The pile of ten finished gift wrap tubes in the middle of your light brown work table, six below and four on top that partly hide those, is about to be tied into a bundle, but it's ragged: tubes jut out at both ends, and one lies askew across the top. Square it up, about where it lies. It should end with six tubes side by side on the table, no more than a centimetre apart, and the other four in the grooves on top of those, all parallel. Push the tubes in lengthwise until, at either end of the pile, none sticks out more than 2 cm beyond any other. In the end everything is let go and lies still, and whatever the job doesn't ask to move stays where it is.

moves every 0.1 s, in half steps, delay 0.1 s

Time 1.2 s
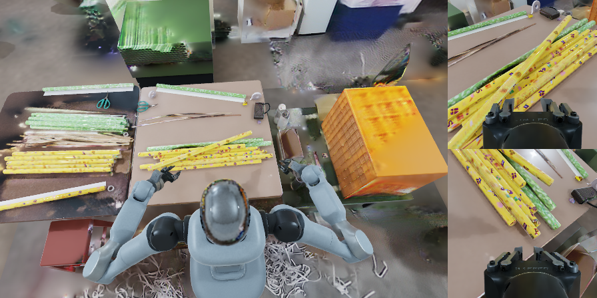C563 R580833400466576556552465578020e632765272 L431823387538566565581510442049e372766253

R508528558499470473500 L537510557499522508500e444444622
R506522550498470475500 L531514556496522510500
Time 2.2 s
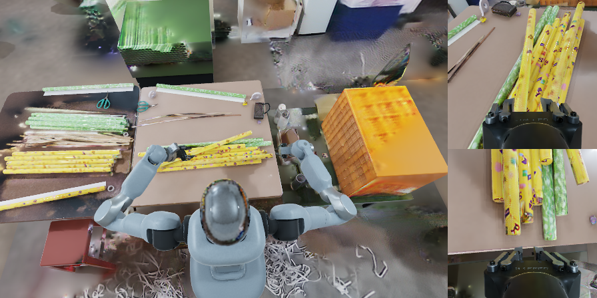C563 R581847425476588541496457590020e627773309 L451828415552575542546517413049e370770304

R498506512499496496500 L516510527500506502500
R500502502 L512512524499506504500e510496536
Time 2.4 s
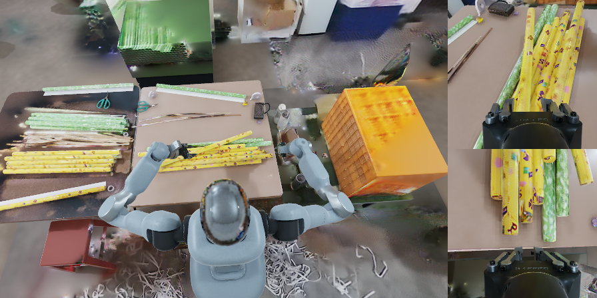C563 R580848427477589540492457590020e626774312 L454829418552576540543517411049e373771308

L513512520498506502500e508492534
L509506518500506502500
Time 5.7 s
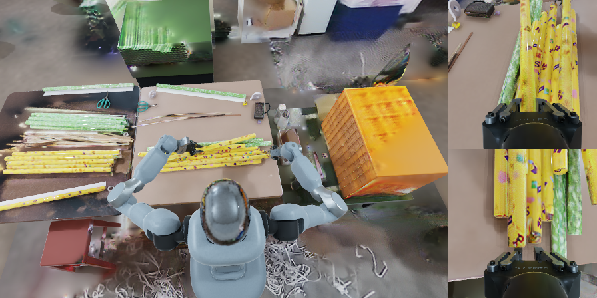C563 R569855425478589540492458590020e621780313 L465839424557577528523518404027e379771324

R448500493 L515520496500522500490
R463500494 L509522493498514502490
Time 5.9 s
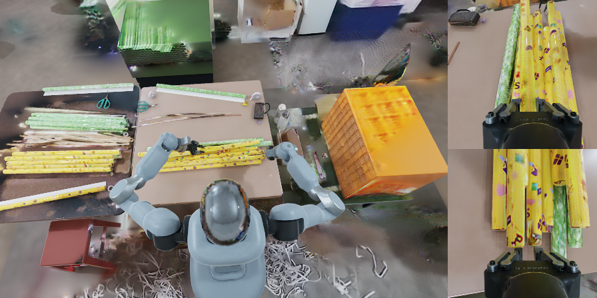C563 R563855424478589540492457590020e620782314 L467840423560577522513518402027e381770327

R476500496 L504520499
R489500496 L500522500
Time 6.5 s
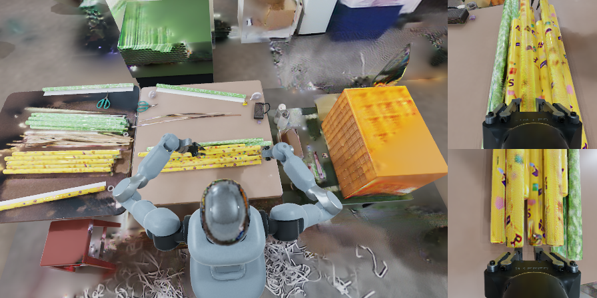C563 R558855424477589540492457590020e618783315 L468846422560578519508517402027e383772328

L500510498
L500512500
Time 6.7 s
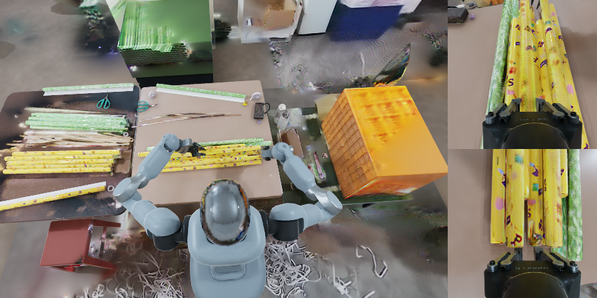C563 R558855424477589540492457590020e618783316 L468846422560578519508517402027e383772328

L500514498
L500514498
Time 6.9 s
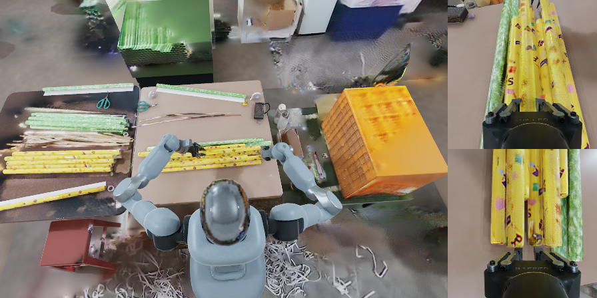C563 R558855424477589540492458590020e618783316 L468847422560578519508517402027e384772328

L498510500
L500506500
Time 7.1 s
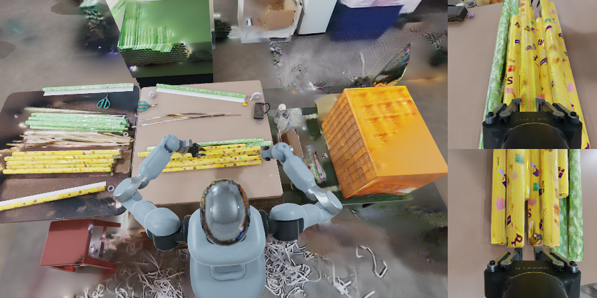C563 R558855424477589540492458590020e618783316 L468848422560578519508517402027e384773328

hold
hold
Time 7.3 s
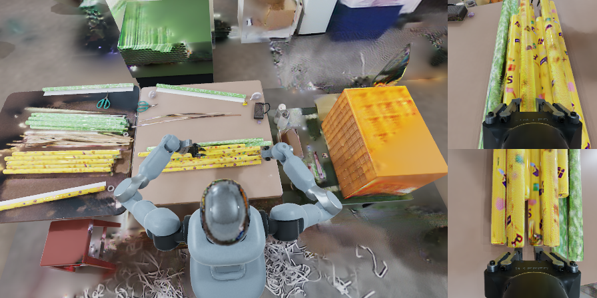C563 R558855424477589540492458590020e618783316 L468849422560578519508517402027e384773328

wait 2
L500502500500500500514
L500500498500500500506
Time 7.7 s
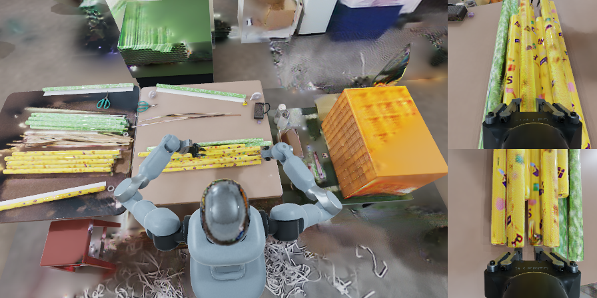C563 R558855424477589540492458590020e618783316 L468849422560578519508517402028e384773328

L500484498
L500468500
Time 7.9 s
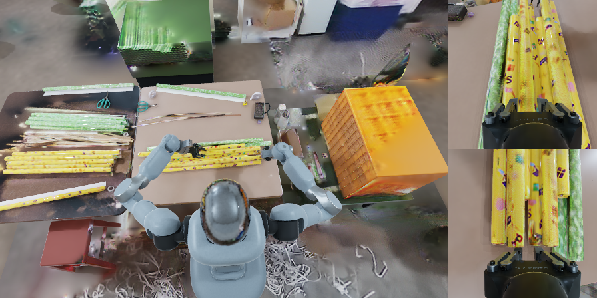C563 R558855424477589540492458590020e618783316 L468849422560578519509517402034e384773328

L501452484504500501486
L500446465508500503486
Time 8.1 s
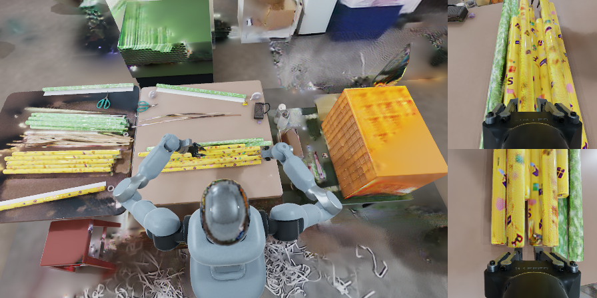C563 R558855424477589540492458590020e618783316 L468845422559578519509518402031e382771327

L504468442511500508491
L508486428515500509500
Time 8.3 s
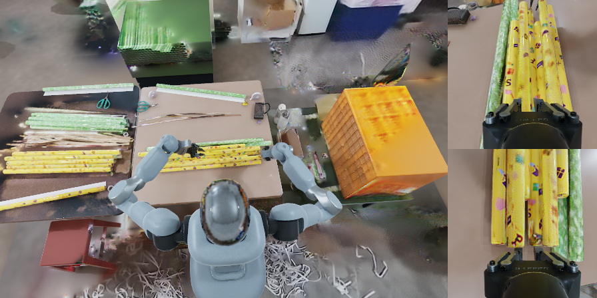C563 R558855424477589540492458590020e618783316 L466841418557579523510521403021e379769323

L510498419513502508500
L507496422513502508500
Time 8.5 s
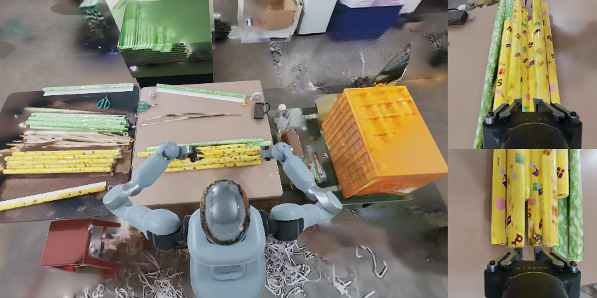C563 R558855424477589540492458590020e618783316 L466841411554580527510526404020e374768317

L507500426516500511500
L505508424518498513500e476496439
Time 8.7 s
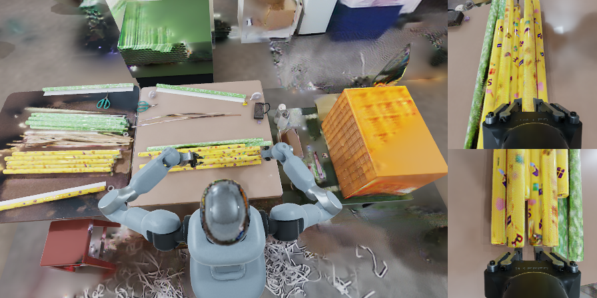C563 R558855424477589540492458590020e618783316 L465841404550580532509532406020e371767311

L511530435509502506500e490508454
L512540455
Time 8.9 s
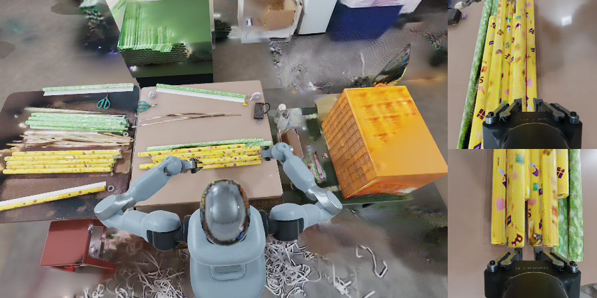C563 R558855424477589540492458590020e618783316 L466844397547581537508537408020e369766306

L497532481
L493532491
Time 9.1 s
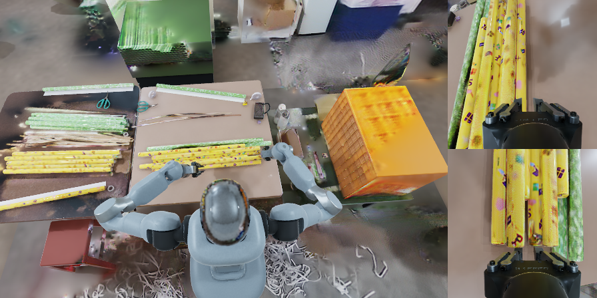C563 R558855424477589540492458590020e618783316 L467847393547580537508538408020e369767303

L496532501
L496534499
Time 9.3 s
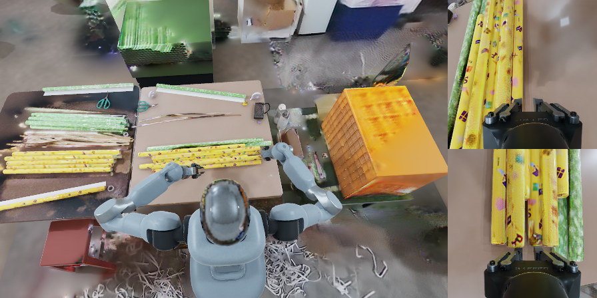C563 R558855424477589540492458590020e618783316 L466850393547580537508538408020e369768303

L496524499
L497514506
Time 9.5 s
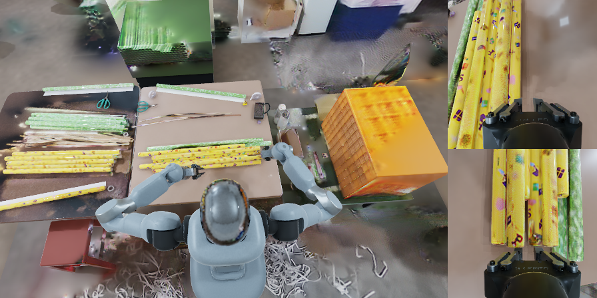C563 R558855424477589540492458590020e618783316 L466853393547580537508538408020e369769303

L498508514
L497506516
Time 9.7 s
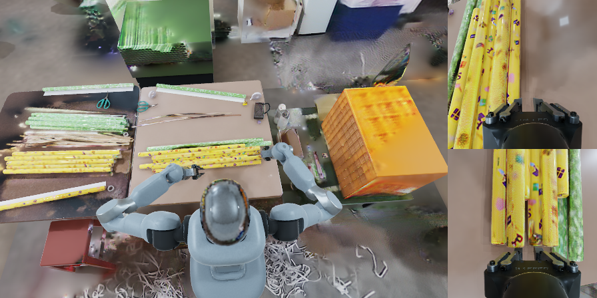C563 R558855424477589540492458590020e618783316 L466855394547580537508538408020e370769303

L496504511
L498502510
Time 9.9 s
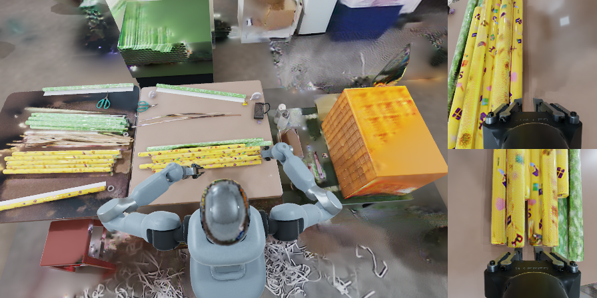C563 R558855424477589540492458590020e618783316 L466855395547580537508538408020e370770304

L498502512
L498502514
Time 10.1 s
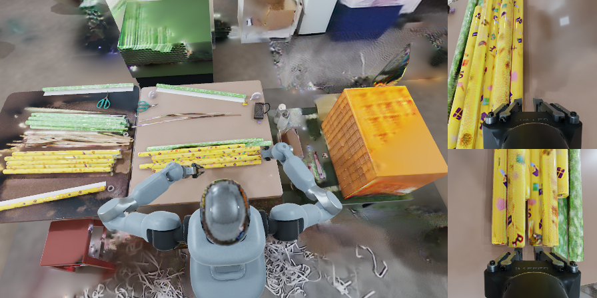C563 R558855424477589540492458590020e618783316 L466855396547580537508537408020e371770304

L496500510
L499500504
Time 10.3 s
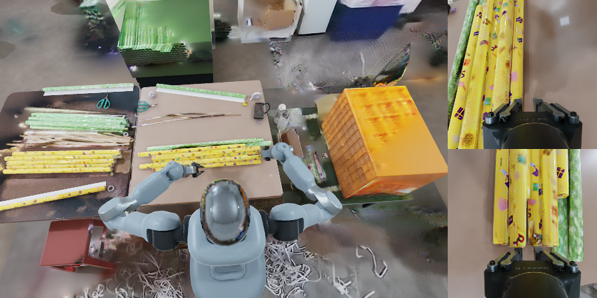C563 R558855424477589540492458590020e618783316 L466856397547580537508537408020e371771305

hold
hold
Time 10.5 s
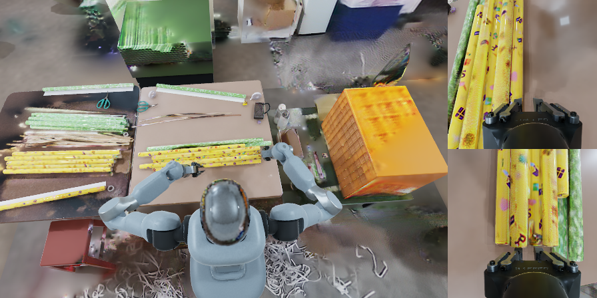C563 R558855424477589540492458590020e618783316 L466856398547580537508537408020e371771305

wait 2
L497500504
L499500508
L499500506
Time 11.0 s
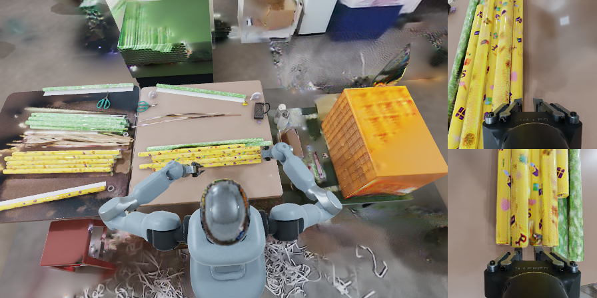C563 R558855424477589540492458590020e618783316 L465856398547580536508537408020e371771305

L498498502
L487494480
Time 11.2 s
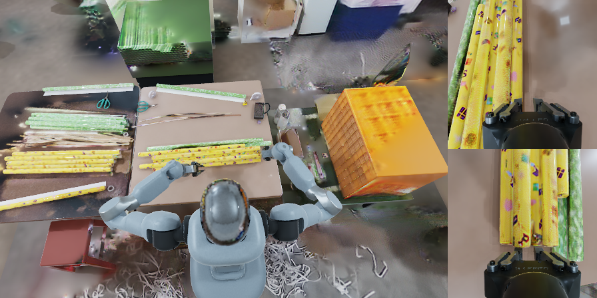C563 R558855424477589540492458590020e618783316 L465856398547580537508537408020e371771305

L478490462
L464490463500500502500
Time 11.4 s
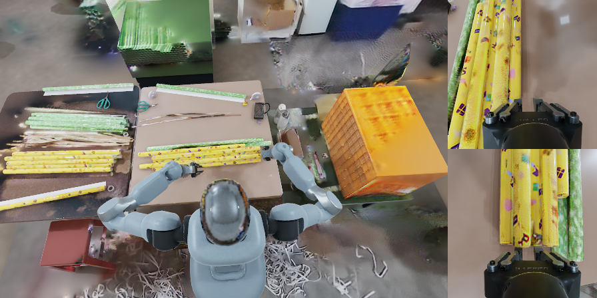C563 R558855424477589540492458590020e618783316 L463855396547581537508537408020e370769304

L450488471502498502500
L436492485501498504500
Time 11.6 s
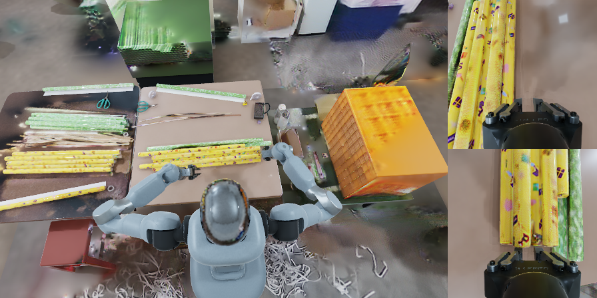C563 R558855424477589540492458590020e618783316 L458855393546581537508537408020e367765300

L435496489499498504500
L432496494501498504500
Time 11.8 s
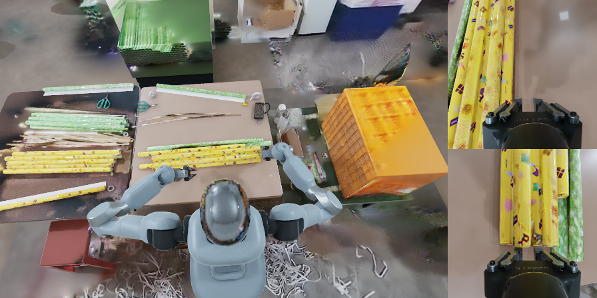C563 R558855424477589540492458590020e618783316 L452854391544582537508538408020e364761297

L428502496501496506500
L428502496501496506500e486472473
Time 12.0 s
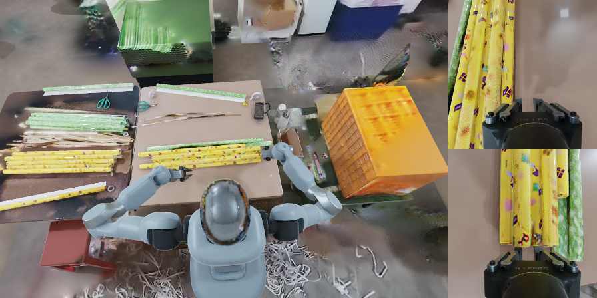C563 R558855424477589540492458590020e618783316 L444854390542582538508538408020e363757294

L430498496501498506500
L426500493499498506500
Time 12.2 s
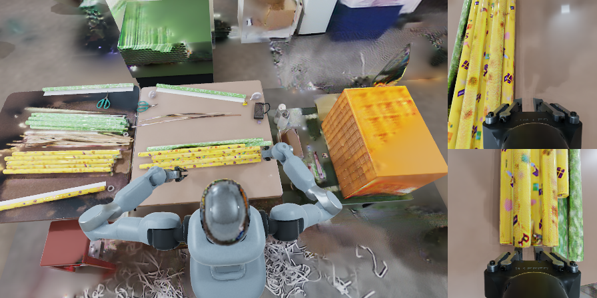C563 R558855424477589540492458590020e618783316 L437854390540583539508539408020e361754292

L428500496499496506500
L426502495501496506500
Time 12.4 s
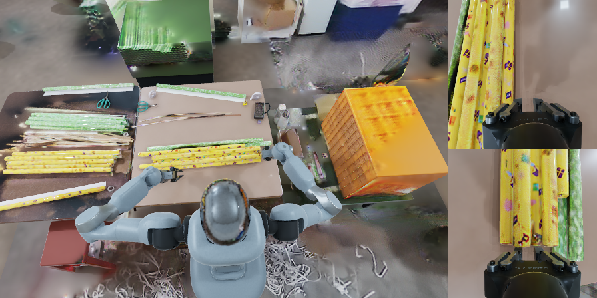C563 R558855424477589540492458590020e618783316 L430854389538584539507539408020e360750290

L430498496501496504500
L426500495501496506500
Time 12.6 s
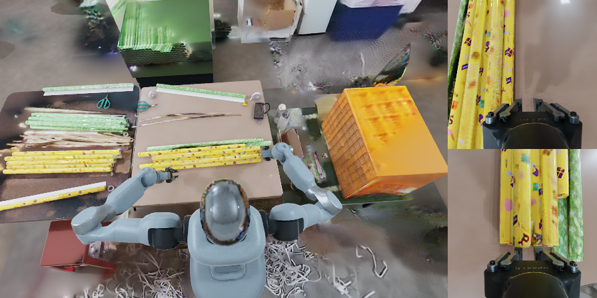C563 R558855424477589540492458590020e618783316 L423854389536585539508539408020e359746288

L425500497501498506500
L428500496501498506500
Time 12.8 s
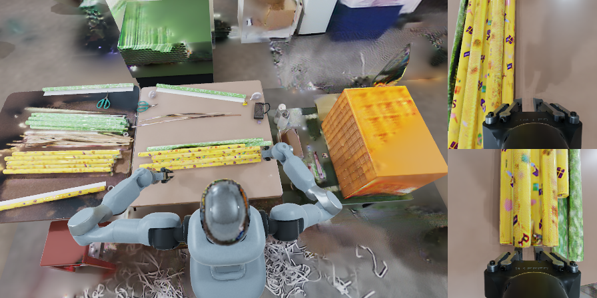C563 R558855424477589540492458590020e618783316 L415854388534585540508540409020e358742286

L426500495501496506500
L428502494499496506500
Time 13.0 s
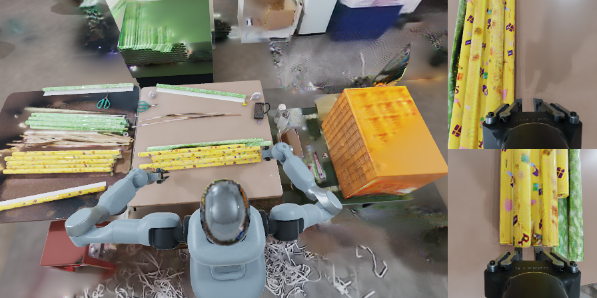C563 R558855424477589540492458590020e618783316 L408854388532586541507540409020e358739285

L426502493499496506500
L426502493499496506500
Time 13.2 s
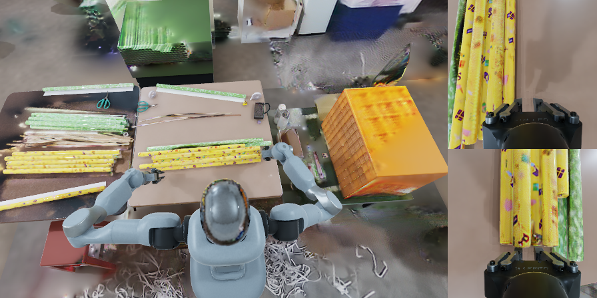C563 R558855424477589540492458590020e618783316 L401854387530586541507540409020e357736284

L424502493501496506500
L426502493501496504500
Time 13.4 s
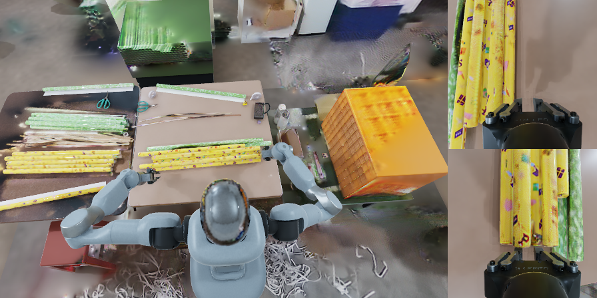C563 R558855424477589540492458590020e618783316 L393854387527587541507541409020e357734283

L424502491499496506500
L424502493499496506500
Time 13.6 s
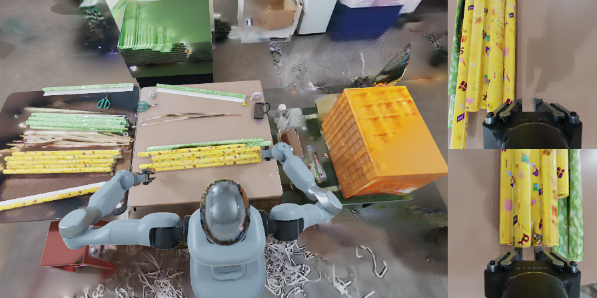C563 R558855424477589540492458590020e618783316 L386854386526587542508541409020e357732283

L426502493501498506500
L424504495501496508500
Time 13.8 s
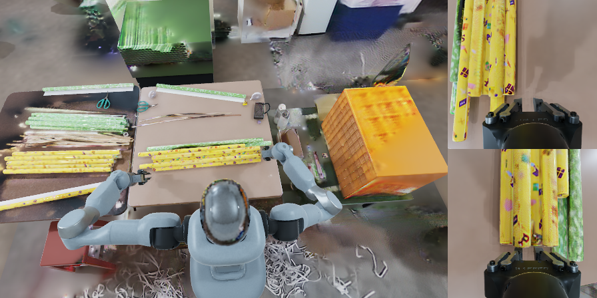C563 R558855424477589540492458590020e618783316 L379854386524588542508541409020e357731282

L423502499501496508500
L427502510501496506500
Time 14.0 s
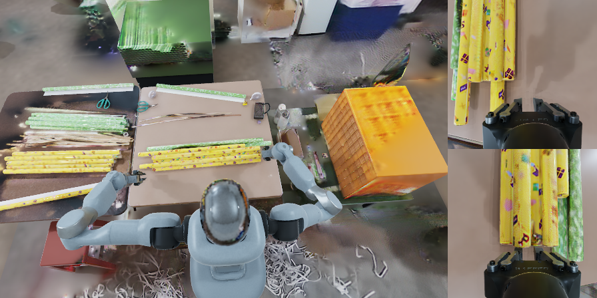C563 R558855424477589540492458590020e618783316 L371854385521588542507542410020e357730282

L426504518499496506500
L437504536
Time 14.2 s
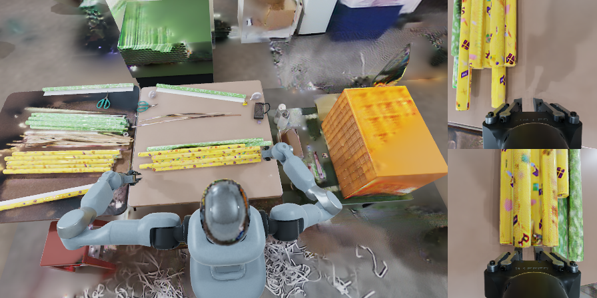C563 R558855424477589540492458590020e618783316 L364855386518589542507542409020e357731282

L442502551501496504500
L472502556
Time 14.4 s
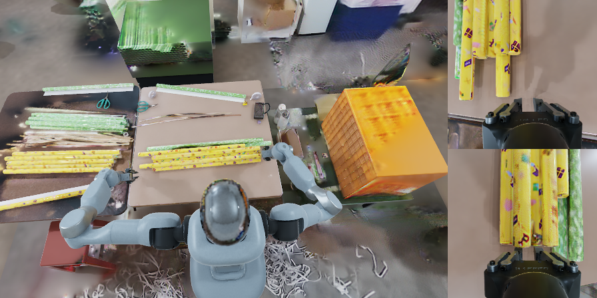C563 R558855424477589540492458590020e618783316 L358855390517589542507541409020e357735284

L503498555e510566514
L534498536e508546503
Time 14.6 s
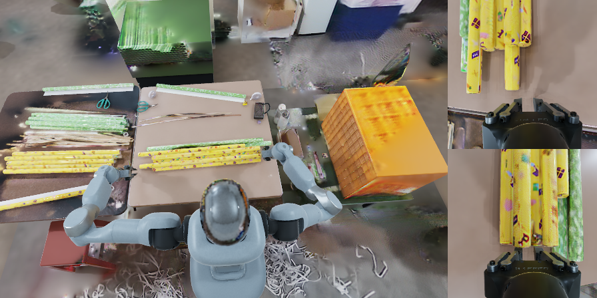C563 R558855424477589540492458590020e618783316 L356856395515589542507542409020e358741286

L550498515
L564498505
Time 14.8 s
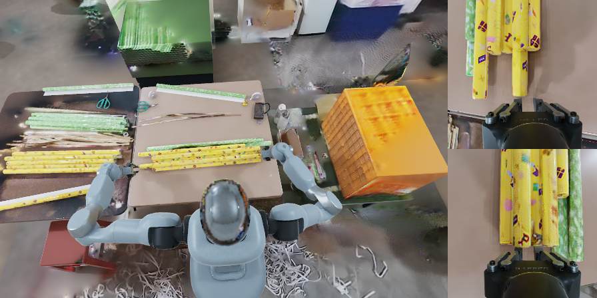C563 R558855424477589540492458590020e618783316 L359856398515589543509542410020e359745286

L566496507
L544498504
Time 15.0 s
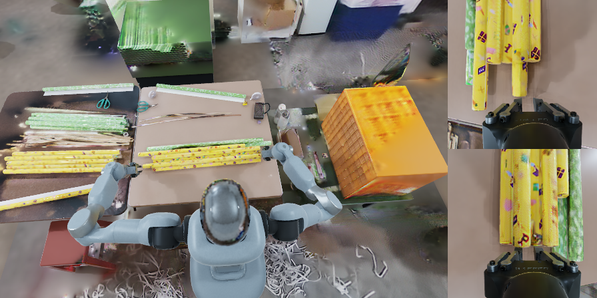C563 R558855424477589540492458590020e618783316 L365856399515589543509542410020e359745286

L538500504
L534500504
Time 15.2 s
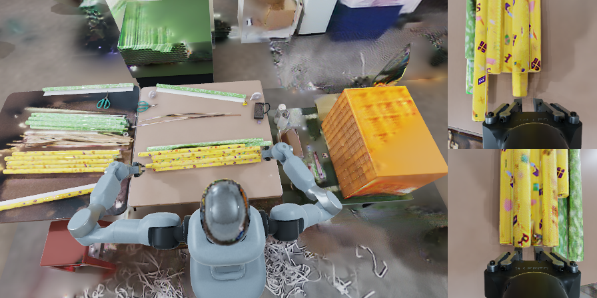C563 R558855424477589540492458590020e618783316 L369855399515589543508542410020e359746286

L540498503
L532498502
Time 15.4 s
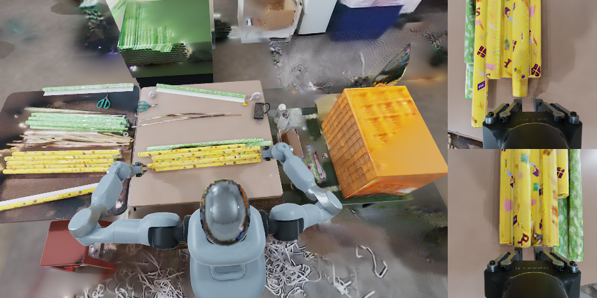C563 R558855424477589540492458590020e618783316 L372856400515589543509542410020e359746286

L522500502
L518500501
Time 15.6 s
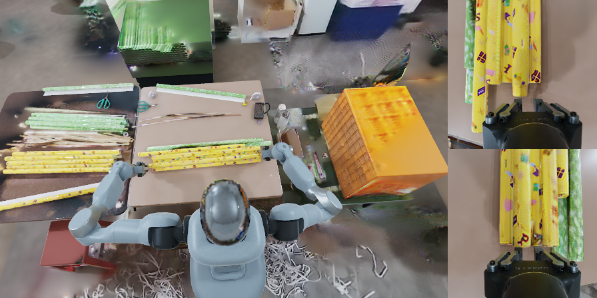C563 R558855424477589540492458590020e618783316 L374856400515589543508542410020e359746286

L516498503
L520498503
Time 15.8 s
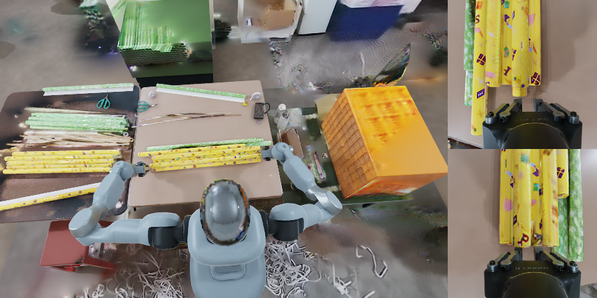C563 R558855424477589540492458590020e618783316 L375856400515589543508542410020e359747286

L520500501
L520500501
